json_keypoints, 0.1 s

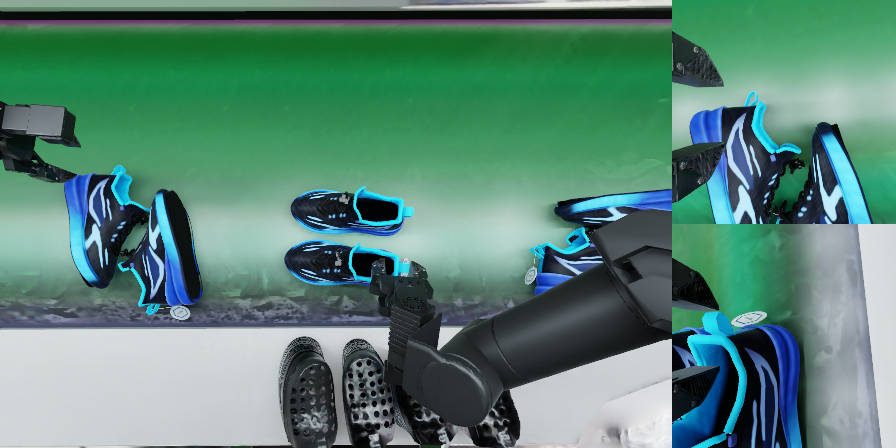R 314 -125 117, 38 -10 -92, 10 99 -7, 52. L 512 479 193, 0 0 -100, -100 5 0, 53. Camera 306 -7 850, 13 0 -99, 0 -100 0
{"right": {"points": [268.7, -112.5, 227.8, 310.5, -161.0, 120.0, 317.5, -89.2, 114.7]}, "left": {"points": [512.0, 478.9, 313.5, 475.1, 480.6, 193.6, 548.0, 476.9, 193.3]}}

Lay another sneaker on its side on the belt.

{"right": {"points": [272.1, -113.3, 218.4, 311.7, -162.8, 110.0, 319.2, -89.5, 104.5]}, "left": {"points": [511.9, 478.7, 313.4, 474.6, 480.6, 193.6, 548.5, 476.9, 193.3]}}
